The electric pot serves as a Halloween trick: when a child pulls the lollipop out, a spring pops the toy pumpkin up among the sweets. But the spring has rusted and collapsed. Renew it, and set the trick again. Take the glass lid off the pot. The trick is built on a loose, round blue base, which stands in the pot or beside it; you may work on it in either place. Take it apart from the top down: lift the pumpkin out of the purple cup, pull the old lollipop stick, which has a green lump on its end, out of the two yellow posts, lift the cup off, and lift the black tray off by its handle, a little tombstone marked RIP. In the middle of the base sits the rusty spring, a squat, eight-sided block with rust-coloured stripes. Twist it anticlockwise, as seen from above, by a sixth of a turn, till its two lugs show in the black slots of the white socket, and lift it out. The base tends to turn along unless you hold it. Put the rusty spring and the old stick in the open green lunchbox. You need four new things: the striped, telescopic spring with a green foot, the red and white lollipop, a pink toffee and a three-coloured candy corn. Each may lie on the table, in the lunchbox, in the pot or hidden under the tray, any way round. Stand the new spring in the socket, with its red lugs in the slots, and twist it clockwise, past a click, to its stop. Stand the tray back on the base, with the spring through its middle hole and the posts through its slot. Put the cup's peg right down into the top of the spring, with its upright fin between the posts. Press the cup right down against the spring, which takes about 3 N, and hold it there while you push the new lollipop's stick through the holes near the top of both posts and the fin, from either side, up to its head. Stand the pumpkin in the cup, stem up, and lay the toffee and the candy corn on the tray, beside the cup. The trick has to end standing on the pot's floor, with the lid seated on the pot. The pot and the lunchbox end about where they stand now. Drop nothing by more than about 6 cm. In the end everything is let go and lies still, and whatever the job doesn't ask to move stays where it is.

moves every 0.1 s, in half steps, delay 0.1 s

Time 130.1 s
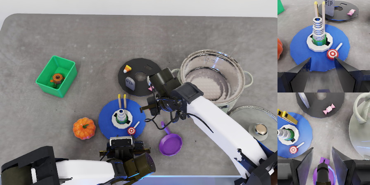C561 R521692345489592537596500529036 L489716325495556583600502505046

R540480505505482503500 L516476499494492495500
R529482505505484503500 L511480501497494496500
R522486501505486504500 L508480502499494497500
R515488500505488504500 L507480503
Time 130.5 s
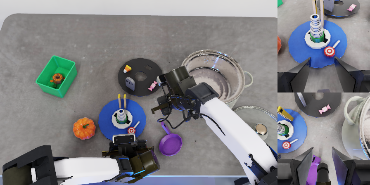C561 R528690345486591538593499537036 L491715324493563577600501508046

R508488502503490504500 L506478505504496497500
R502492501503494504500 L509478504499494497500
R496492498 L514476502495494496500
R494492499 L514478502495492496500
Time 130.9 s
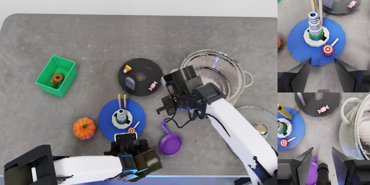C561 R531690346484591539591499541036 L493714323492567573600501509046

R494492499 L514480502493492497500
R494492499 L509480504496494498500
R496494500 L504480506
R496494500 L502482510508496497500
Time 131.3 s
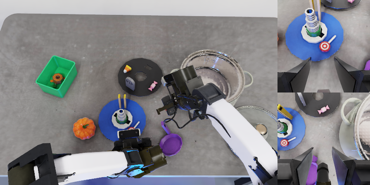C561 R530689346483591539591499541036 L495714321491574567599502512046

R497498501 L503482512510496498500
L503480512511498496500
L503480512510498498500
L504482511510498498500
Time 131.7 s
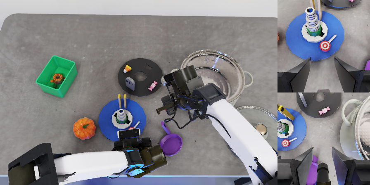C561 R530689346482590539591500542036 L495714321491574567599501512046

L501488507507498499500
L500492504
L502496501
hold
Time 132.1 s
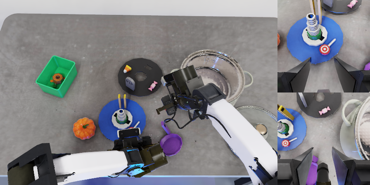C561 R530689346482590539591500542036 L495712323490572569599501513046

hold
hold
L499506506505516498496
L498514514512530499500
L499518522515540500500
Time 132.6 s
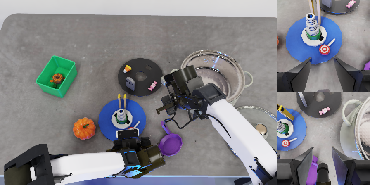C561 R530689346482590539591500542036 L494713323495570571600499508044

L502518523515542500500
L507518523513540500500
L511518525512538499500
L510510516505526498500
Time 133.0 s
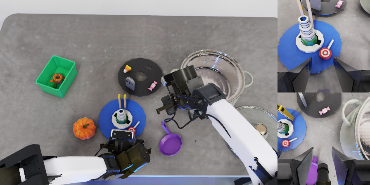C561 R530689346482590539591500542036 L492717327512563576599500485043

L514506513504514497500
L512510512501506498500
L507516514
L506516511
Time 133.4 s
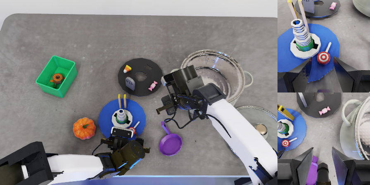C561 R530689346482590539591500542036 L494718330518561577597500478043

L508512512
L506508507
L507508508
L507512508
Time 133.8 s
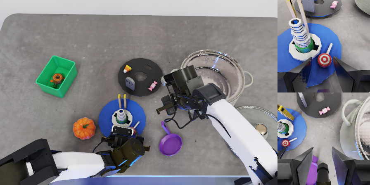C561 R530689346482590539591500542036 L494720332518561577597500478043

L506510505
L505506503
L506504501
L504506500498504499460
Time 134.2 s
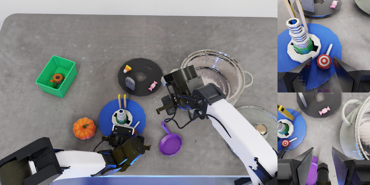C561 R530689346482590539591500542036 L494721333518561577597500478043

L504504500498504499460
L503504499496502498473
L500504500498502499492
L500504500
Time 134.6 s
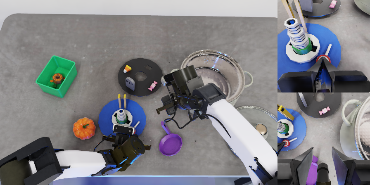C561 R530689346482590539591500542036 L495721333519561577597500476000

hold
hold
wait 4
L501502498499500502540
L499502497499500502540
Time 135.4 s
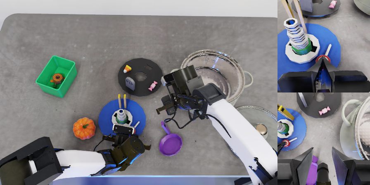C561 R530689346482590539591500542036 L495721333519561577597499476005

L501502498497500501531
L501502498498500499511
hold
L501494503
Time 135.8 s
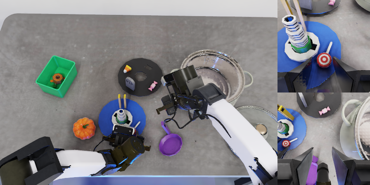C561 R530689346482590539591500542036 L495722332519563575597500475041

L501494503
L501496503
L499496502
hold
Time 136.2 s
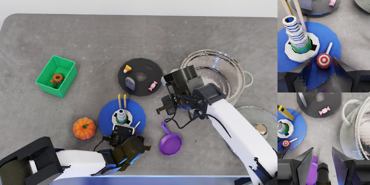C561 R530689346482590539591500542036 L495722333519562576597500476041

L496486485
L492474470
L488470459
L486474458
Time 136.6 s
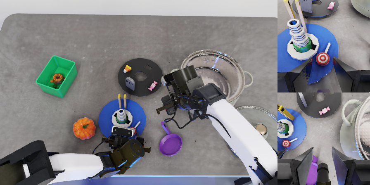C561 R530689346482590539591500542036 L495718329520561577597498476041

L484474459
L484474459
L487486476
L489498490
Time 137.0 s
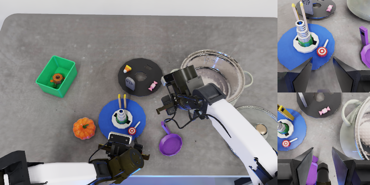C561 R530689346482590539591500542036 L493712322520561577597498476041

L492504498
L495502497
L496502498
L496502498
hold
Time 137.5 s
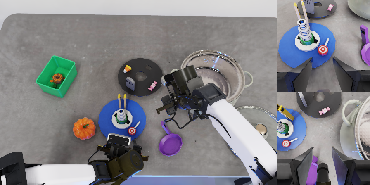C561 R530689346482590539591500542036 L492712321519562576597499476041

hold
hold
hold
L505514518
L509526533
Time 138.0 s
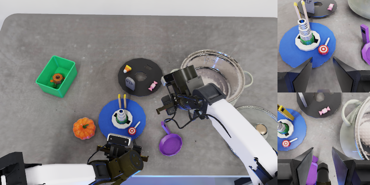C561 R530689346482590539591500542036 L492713322519562576597500476041

L511522529
L515516525
L515516525
L512518526
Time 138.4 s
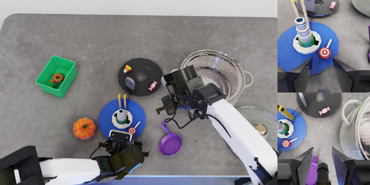C561 R530689346482590539591500542036 L493717326518562577597500477041

L510508516
L511506514
L511508514
L508510515
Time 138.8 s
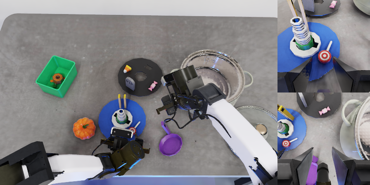C561 R530689346482590539591500542036 L494719329518562577597500477041

L509510513
L510508511
L508508511
L506506511
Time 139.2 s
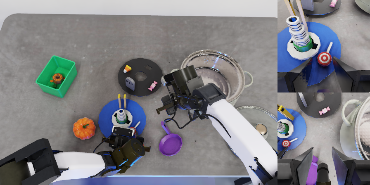C561 R530689346482590539591500542036 L494721331518562577597500477041

L507504508
L506502505
L505502503500504500460
L505502503500504500460
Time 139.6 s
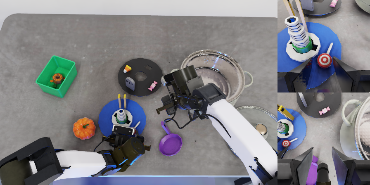C561 R530689346482590539591500542036 L495721332518561577597500477034

L504502502498502499473
L502506501497502501493
L502506501
L501504498
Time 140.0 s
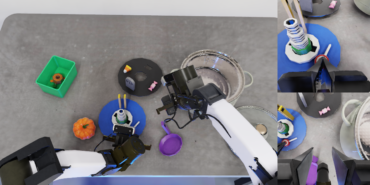C561 R530689346482590539591500542036 L495721333519561577597499477000

L501504498
L499504497
L499504497
L499504497
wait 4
L499502497500500500540
L499502497500500500540
L501502498498502499531
L504502497498502499511
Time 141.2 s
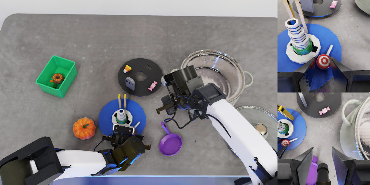C561 R530689346482590539591500542036 L495722333519562576597500476035

L499494506
L500486509506496496500
L503486508506496496500
L502490505
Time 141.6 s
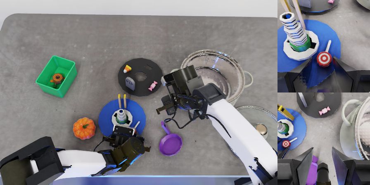C561 R530689346482590539591500542036 L495723332519563575597500475041

L501492503
L502496501
L498484486
L495474469
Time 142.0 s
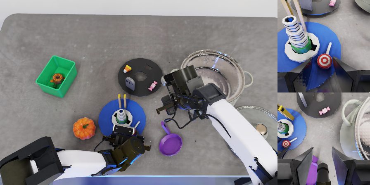C561 R530689346482590539591500542036 L495721332519562576597500476041

L488472459
L484476459
L482476458
L482476458
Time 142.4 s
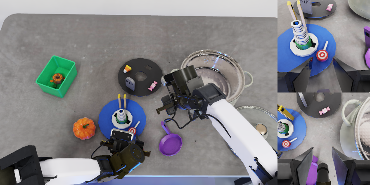C561 R530689346482590539591500542036 L494715325521561577597499475041

L486488474
L489500490
L493506497
L495504497
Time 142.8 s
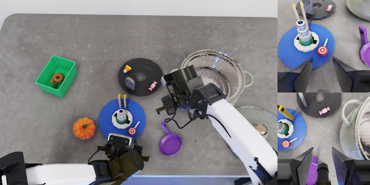C561 R530689346482590539591500542036 L493712321520561577597499476041

L496504498
L496504498
L496502498
hold
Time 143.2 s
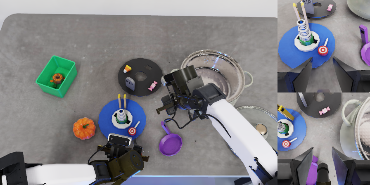C561 R530689346482590539591500542036 L493712321519561577597499476041

hold
hold
hold
L507514519500494500500
L512526532500490500500
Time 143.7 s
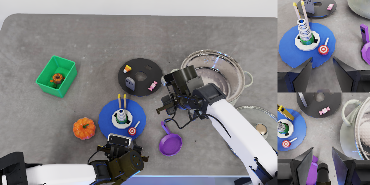C561 R530689346482590539591500542036 L492713321519562576597500476041

L511522529498490499500
L510514527499494497500
L508514526501496498500
L508518526
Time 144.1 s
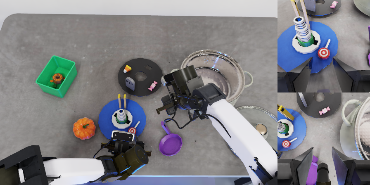C561 R530689346482590539591500542036 L494717326514562577598501482041

L508510515
L509506513
L509508513
L507512514
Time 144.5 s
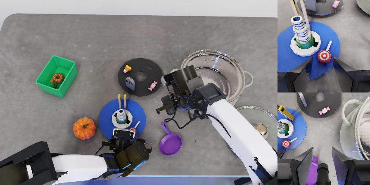C561 R530689346482590539591500542036 L494719329513562578598501483041

L507510514
L508508512
L508506512
L506508511
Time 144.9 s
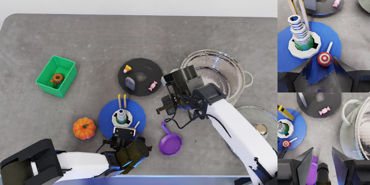C561 R530689346482590539591500542036 L495721331513562577598501483041

L506506507
L507502503
L505500503499500497460
L505502503499500497460
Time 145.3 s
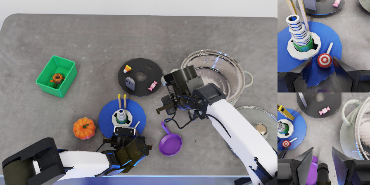C561 R530689346482590539591500542036 L495721332513562578599500483034

L504504502498500499473
L502506501497502501493
L500506500
L501506498
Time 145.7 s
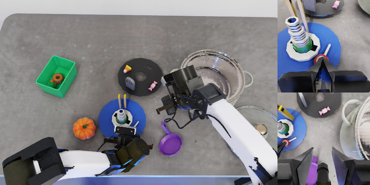C561 R530689346482590539591500542036 L495721333514561578599500483000

L501504498
L501504498
L498504499
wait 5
L499502497500500500540
L499502497500500500540
L504502497498502499531
L504502495498502499511
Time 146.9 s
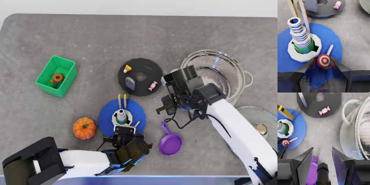C561 R530689346482590539591500542036 L495722333514562577598500483035

L499496502
L501488507505496498500
L501488507505496498500
L502490505
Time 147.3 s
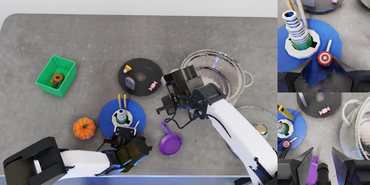C561 R530689346482590539591500542036 L495723332514564576598500482041

L503492504
L502496501
L498484486
L495474469
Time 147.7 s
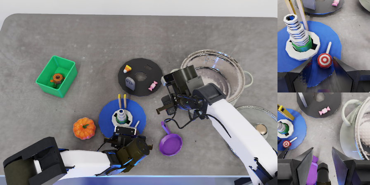C561 R530689346482590539591500542036 L495721332514562577598500482041

L490470460
L486474458
L484474457
L484474457
